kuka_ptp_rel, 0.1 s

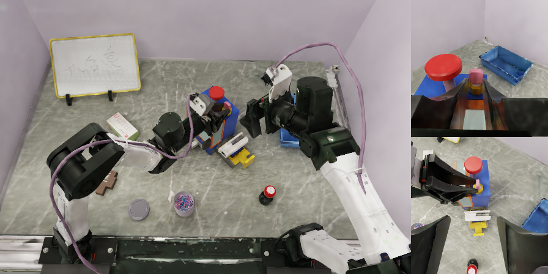R joints 17 61 63 -30 -19 -9, 296 -162 290, 72 55 -42, 61 -79 0, 76. L joints -46 112 53 67 4 -1, 371 -90 199, 64 -75 16, -76 -65 2, 21. Camera -175 -14 938, 52 -3 -86, 1 -100 4

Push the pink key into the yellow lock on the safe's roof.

R: GRIP(76.3)
L: PTP_REL {A1 -0.01, A2 0.00, A3 -0.04, A4 -0.12, A5 0.01, A6 -0.02}
L: GRIP(37.0)
